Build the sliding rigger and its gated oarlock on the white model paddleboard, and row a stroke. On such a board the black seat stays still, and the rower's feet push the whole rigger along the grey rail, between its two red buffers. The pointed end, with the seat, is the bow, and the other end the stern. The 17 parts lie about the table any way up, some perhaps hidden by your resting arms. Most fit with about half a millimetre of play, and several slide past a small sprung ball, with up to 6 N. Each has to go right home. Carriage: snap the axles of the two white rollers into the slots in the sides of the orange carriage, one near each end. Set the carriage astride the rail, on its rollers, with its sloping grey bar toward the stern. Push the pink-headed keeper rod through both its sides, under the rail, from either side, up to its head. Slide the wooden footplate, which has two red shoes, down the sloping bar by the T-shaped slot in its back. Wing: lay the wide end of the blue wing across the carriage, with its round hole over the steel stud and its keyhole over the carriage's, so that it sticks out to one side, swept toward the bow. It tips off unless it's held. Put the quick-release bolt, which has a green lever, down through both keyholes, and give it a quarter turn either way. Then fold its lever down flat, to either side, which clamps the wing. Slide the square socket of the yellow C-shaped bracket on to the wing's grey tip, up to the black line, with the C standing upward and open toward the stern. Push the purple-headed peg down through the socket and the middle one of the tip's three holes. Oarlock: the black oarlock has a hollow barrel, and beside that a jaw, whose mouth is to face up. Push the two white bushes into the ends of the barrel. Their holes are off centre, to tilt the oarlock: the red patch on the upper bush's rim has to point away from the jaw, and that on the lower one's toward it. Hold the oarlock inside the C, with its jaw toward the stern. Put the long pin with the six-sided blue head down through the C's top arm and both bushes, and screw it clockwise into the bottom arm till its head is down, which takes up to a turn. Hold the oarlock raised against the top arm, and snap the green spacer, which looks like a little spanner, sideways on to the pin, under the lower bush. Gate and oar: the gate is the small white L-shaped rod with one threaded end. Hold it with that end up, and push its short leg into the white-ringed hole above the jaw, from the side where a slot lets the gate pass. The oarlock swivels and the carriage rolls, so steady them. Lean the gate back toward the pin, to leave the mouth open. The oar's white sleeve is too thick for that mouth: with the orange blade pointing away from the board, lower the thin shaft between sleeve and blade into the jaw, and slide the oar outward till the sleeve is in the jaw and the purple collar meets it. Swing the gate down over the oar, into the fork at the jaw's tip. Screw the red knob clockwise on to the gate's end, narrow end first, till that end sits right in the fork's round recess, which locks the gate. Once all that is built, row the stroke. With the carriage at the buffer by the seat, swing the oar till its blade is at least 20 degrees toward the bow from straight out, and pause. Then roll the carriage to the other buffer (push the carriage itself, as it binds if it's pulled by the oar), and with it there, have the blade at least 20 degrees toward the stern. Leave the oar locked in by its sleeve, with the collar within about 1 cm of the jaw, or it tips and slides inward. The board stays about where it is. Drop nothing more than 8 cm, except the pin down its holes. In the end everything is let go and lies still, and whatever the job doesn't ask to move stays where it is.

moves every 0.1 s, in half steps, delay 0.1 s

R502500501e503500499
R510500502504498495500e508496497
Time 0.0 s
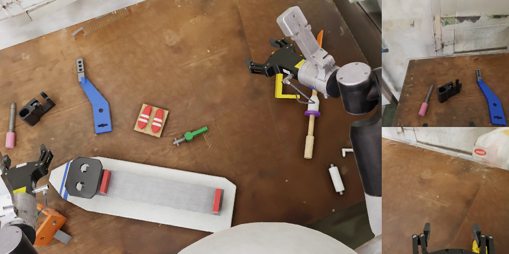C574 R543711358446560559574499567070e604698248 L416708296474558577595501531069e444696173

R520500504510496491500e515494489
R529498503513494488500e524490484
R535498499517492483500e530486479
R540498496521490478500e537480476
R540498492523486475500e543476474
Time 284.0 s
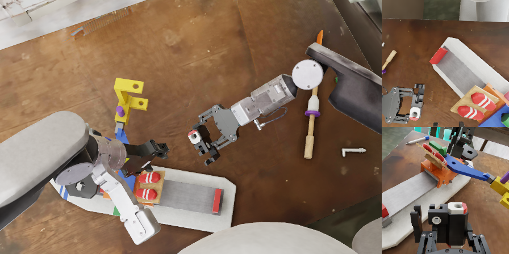C574 R509718308420548464450479584046e621666284 L485701289543589511426542447035e414604227

L445498455488484497500
L465496473494492498500
L465496473494492500500
L453498460491488501500e468522444
L445496455490486498500e463530430
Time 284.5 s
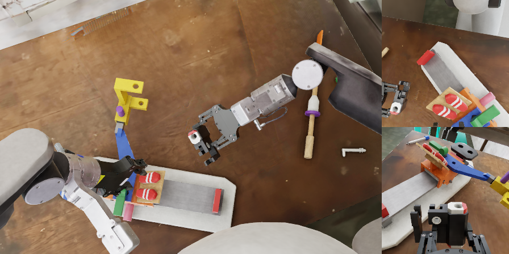C574 R509718308420548464450479584046e621666284 L473701280542590508432537437035e408606216

L470498473495492496500
L468498472494492498500
L453500460489488500500
L444498456489486500500e478530431
L467496474494492498500e484532453
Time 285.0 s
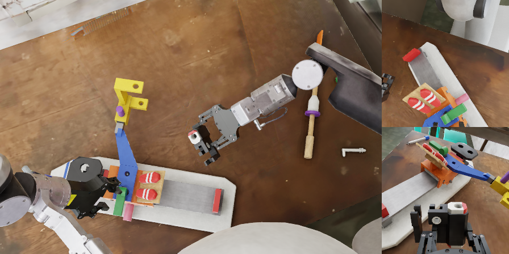C574 R509718308420548464450479584046e621666284 L461701270542591505439532427035e402611202

L472506474495490496500
L455514461490488498500
L449516454489488500500
L449520460492488499500e493534446
L451528461492488499500e495538448
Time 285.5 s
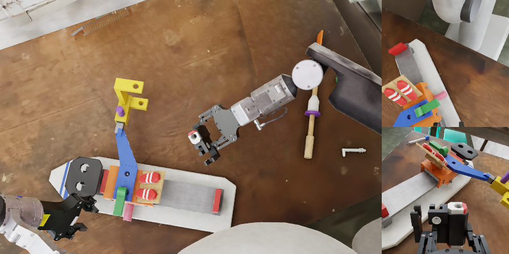C574 R509718308420548464450479584046e621666284 L451705260543590502447527420035e400617190

L452536459490486498500
L452536458490488498500
L452536458488488497500
L452536459490486498500
L471522476494492500500e501522475
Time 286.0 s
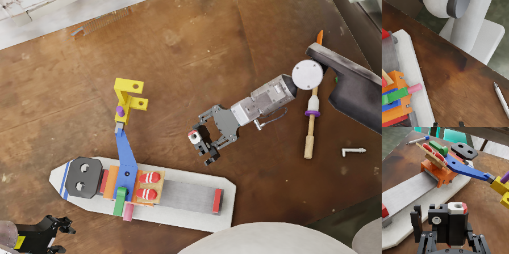C574 R509718308420548464450479584046e621666284 L440713251544590499455521413035e399623180

L472522474494492500500
L460530465492490499500
L450536457490488498500
L470522473494492500500
L470522473492492499500
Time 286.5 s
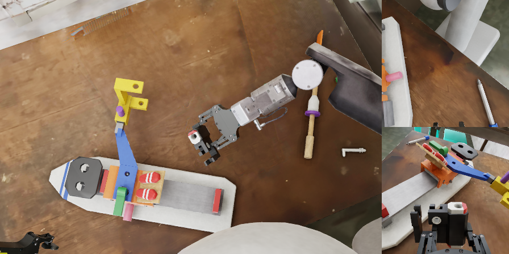C574 R509718308420548464450479584046e621666284 L430720243544590497463515408035e400628174

L458530464490490498500
L450538457490486498500
L472522474494492500500
L472522474494492500500
L464528466492492499500
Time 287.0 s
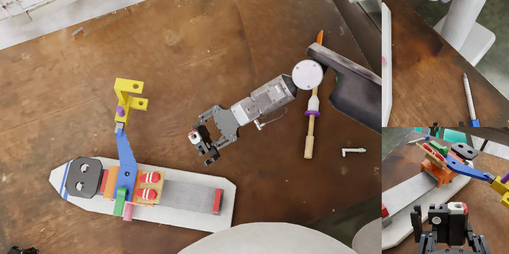C574 R509718308420548464450479584046e621666284 L421726236546589494470509405035e401629172

L462530466492490499500
L470522473494492500500e503512493
L484512485496496500500e503512493
L489512485496496499500
L485512483496496499500
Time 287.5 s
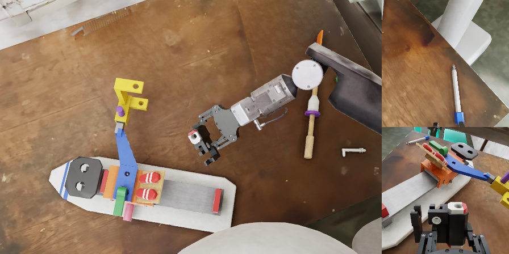C574 R509718308420548464450479584046e621666284 L415731230546588493475505403035e401631171

L484512485498496499500
L487510489498496499500
L489508489
L491508490497496501500
L491508490
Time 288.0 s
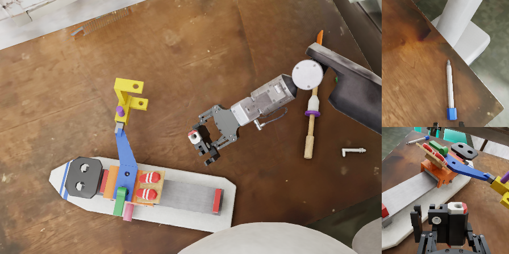C574 R509718308420548464450479584046e621666284 L411734227547588492478503402035e401631171

L489508489496498499500
L492506493
L497502497
hold
hold
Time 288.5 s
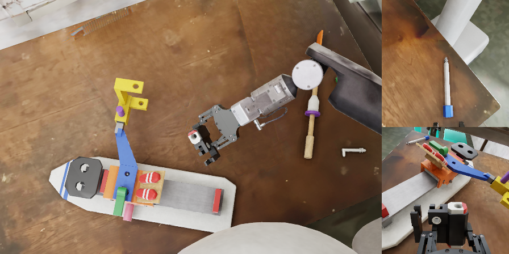C574 R509718308420548464450479584046e621666284 L410735226547588491480501402035e401632172

hold
L505510498
L510518497501500498500
L513524494501500496500
L513526494
L510520495501500498500
L508514497
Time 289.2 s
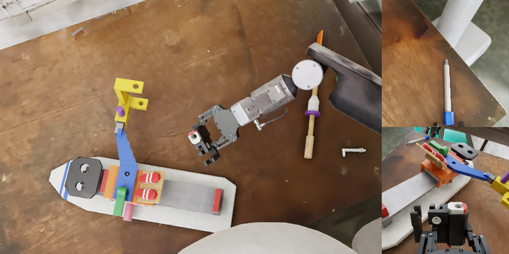C574 R509718308420548464450479584046e621666284 L413740225549587493480503402035e400632173

L506514496
L508514497
L505510498
L504510500
L506512500
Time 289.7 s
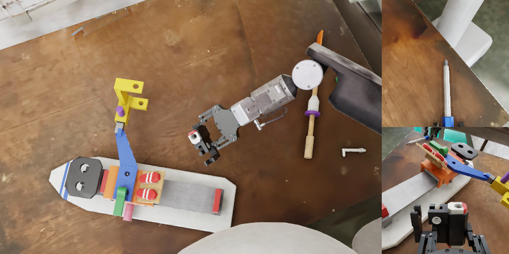C574 R509718308420548464450479584046e621666284 L414742225549587493480504402035e400633174

L505508498
L503506499500500500488
L503504499500500500488
L503504499500498500469e502508494
L500504500500498500475
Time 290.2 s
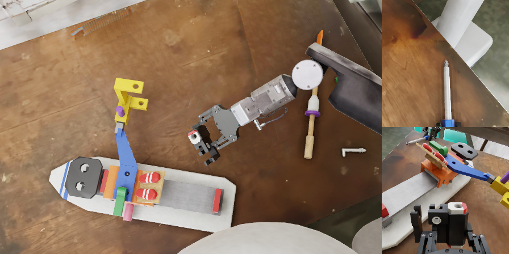C574 R509718308420548464450479584046e621666284 L415744225549587493480504402019e400633175

L501502498500500500482
L499502497498500499482
L499502497498500499482
hold
hold
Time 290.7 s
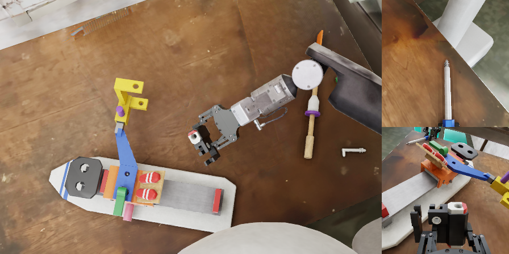C574 R509718308420548464450479584046e620667284 L415744225550587493480504402019e400634174

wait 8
R481482505493502506490 L499488497
R461466511486504514490 L499474497
R441452518482506523490 L502452512504500501490
R432448520479506526490 L503442519507502505490
R436462520480506522490 L512438530510506506490
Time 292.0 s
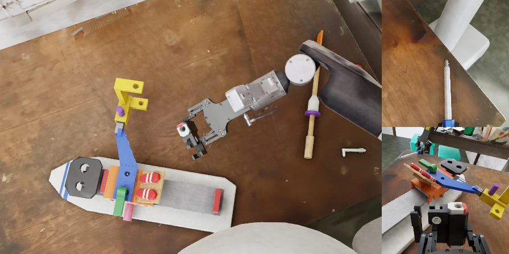C574 R498710310413531461455485588046e615672285 L415736224548587492479502402019e401633170

R443476520481506521490 L519436540512508509490
R453484516484504518490 L518442542512508509490
R454494512485504516490 L518442542512508509490
R454500514485504516490 L518440542511510511490
R454504514484504518490 L521436545513510511490
